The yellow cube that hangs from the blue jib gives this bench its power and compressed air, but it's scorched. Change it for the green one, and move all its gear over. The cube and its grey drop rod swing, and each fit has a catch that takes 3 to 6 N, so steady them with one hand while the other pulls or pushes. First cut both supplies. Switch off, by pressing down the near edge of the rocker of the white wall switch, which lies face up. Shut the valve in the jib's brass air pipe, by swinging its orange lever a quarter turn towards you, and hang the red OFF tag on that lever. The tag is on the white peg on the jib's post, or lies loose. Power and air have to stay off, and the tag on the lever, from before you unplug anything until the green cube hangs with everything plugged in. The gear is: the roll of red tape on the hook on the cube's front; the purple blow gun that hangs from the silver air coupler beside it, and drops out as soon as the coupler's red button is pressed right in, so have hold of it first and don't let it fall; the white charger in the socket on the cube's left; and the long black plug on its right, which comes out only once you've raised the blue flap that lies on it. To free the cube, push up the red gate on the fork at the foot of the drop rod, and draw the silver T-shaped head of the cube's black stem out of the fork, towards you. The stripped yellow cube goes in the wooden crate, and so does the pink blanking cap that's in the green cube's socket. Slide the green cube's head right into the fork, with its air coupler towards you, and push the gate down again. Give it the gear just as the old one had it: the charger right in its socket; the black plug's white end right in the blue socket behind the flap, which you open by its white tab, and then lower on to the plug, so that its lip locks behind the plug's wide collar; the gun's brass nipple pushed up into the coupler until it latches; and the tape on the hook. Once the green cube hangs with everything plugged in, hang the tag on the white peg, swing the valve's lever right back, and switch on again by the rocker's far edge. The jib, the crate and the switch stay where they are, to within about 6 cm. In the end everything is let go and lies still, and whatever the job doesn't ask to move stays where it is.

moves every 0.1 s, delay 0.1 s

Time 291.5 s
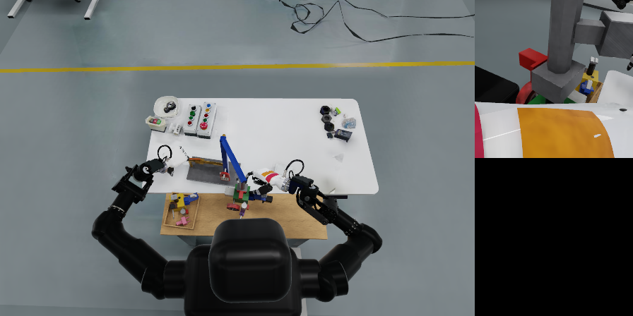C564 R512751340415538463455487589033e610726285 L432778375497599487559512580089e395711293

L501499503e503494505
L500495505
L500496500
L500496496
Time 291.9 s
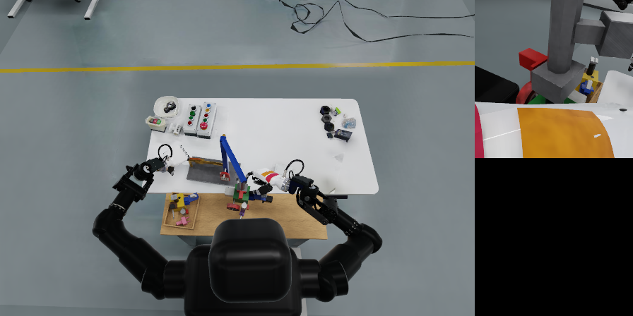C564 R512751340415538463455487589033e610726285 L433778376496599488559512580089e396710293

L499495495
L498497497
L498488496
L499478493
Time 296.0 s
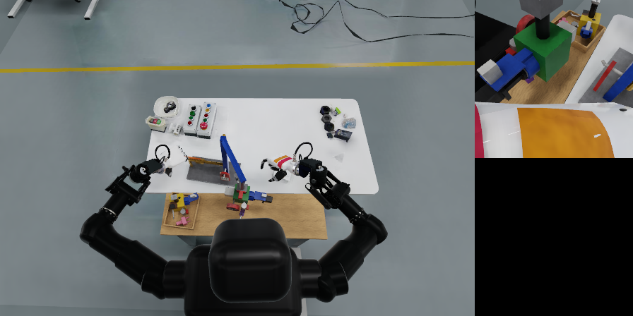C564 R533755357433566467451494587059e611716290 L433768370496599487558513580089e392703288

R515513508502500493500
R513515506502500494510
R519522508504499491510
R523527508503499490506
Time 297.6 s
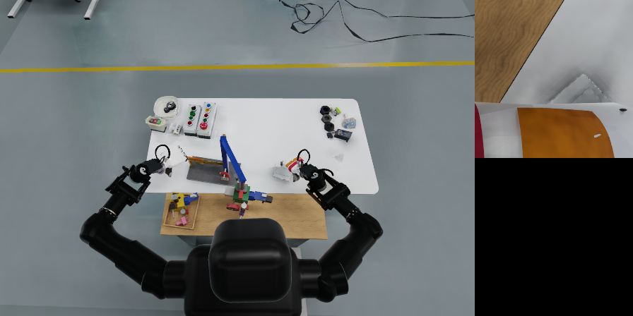C564 R564788372475595483448501585089e609719291 L433768370496599487558513580089e392703288

R511515503501500495500
R508512502501500496500
R507511502501500497500
R504508501
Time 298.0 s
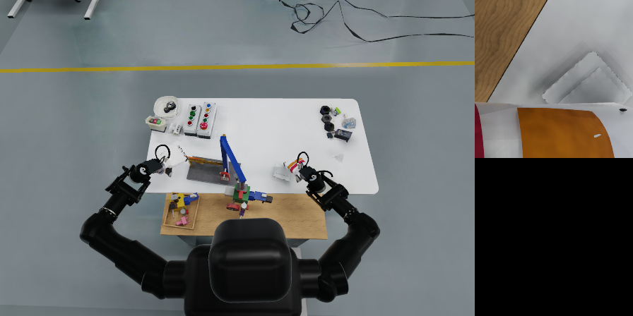C564 R568793373481597486448502586089e608720292 L433768370496599487558513580089e392703288

R502507499
R500508499
R499509498
R499509498
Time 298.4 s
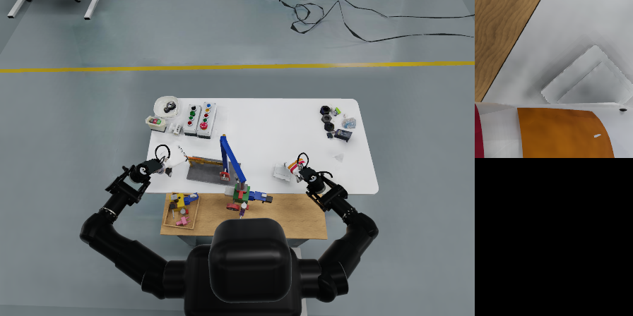C564 R569795373481597486448502586089e607721292 L433768370496599487558513580089e392703288

R500509499
R500507499
R499504498
R499502499
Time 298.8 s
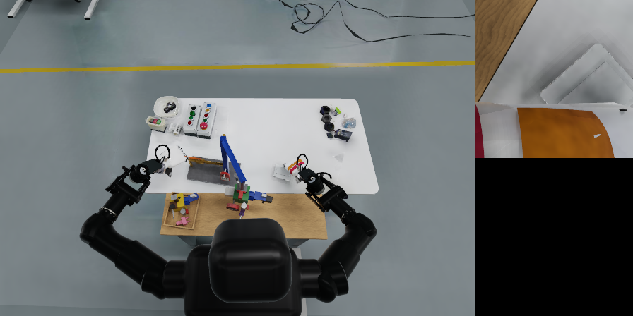C564 R569797373481597486448503586090e606722292 L433768370496599487558513580090e392703288

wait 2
R500504499
R500506499500500499500
R500507499
R500507499
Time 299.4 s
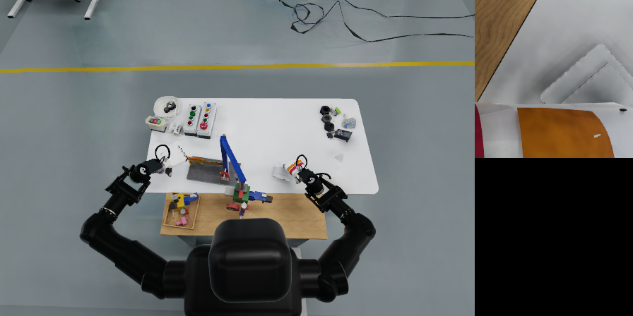C564 R569799373482597486448503586090e606723292 L433768370496599487558513580090e392703288

R500507499
R500507499
R500502499
R501498498
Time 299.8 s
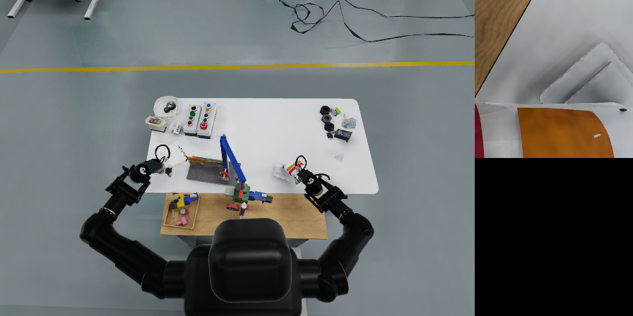C564 R568801374481597486448502586090e605724292 L433768370496599487558513580090e392703288

R501496498
R500494499
R500492500
R500491501
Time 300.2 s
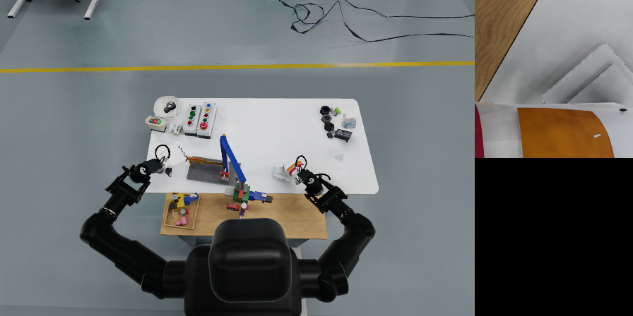C564 R569799372482597485448503585090e606723292 L433768370496599487558513580090e392703288

R500491501
R500491501
R500491501
R500491502
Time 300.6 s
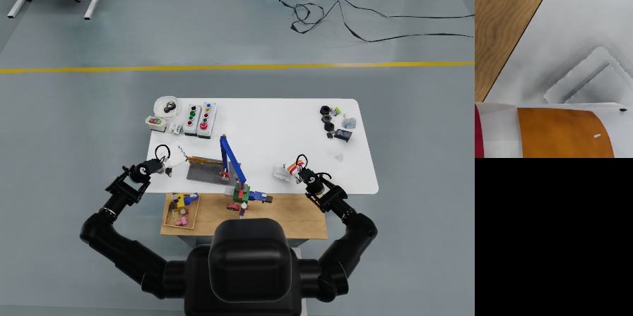C564 R569796372482597485448504585090e607721292 L433768370496599487558513580090e392703288

R500491502
R500491501
R500491501
R500491501
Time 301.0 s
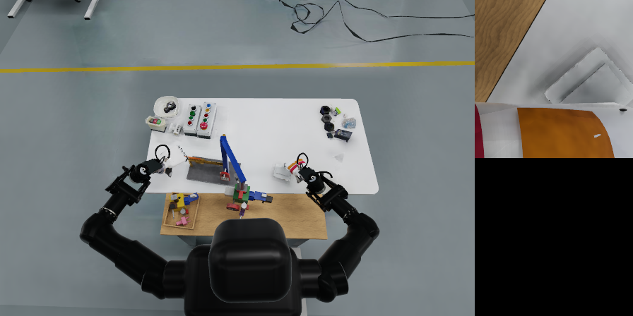C564 R569793373482597485448504585090e608720292 L433768370496599487558513580090e392703288

R500491501
R500491501
R500493501
R500496501
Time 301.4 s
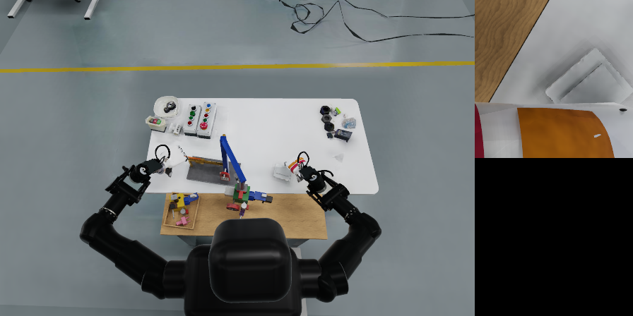C564 R569790373482597485448503585090e608719292 L433768370496599487558513580090e392703288

R500498501
R500498501
hold
hold
hold
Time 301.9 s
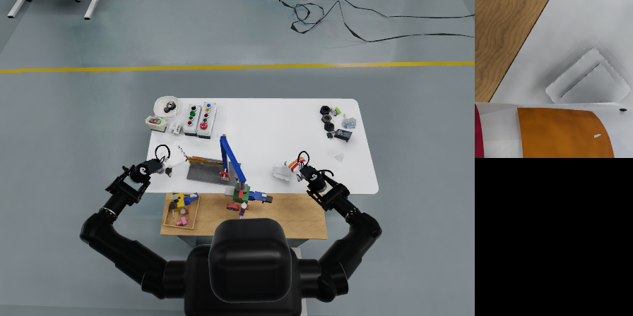C564 R569790373482597485448503585090e608719291 L433768370496599487558513580090e392703288

hold
hold
hold
hold
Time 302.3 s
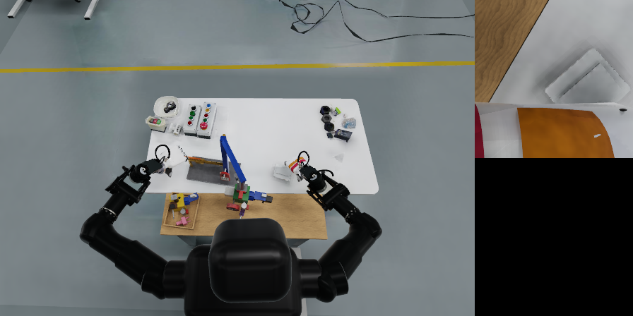C564 R569790373482597485448503586090e608719292 L433768370496599487558513580090e392703288

hold
hold
hold
hold
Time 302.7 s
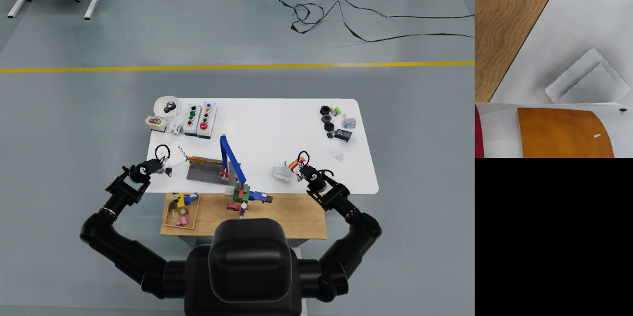C564 R569790373482597485448503586090e608719292 L433768370496599487558513580090e392703288

hold
hold
hold
hold
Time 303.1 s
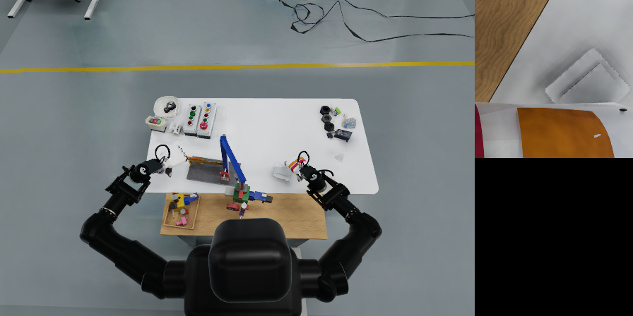C564 R569790373482597485448503586090e608719292 L433768370496599487558513580090e392703288

done
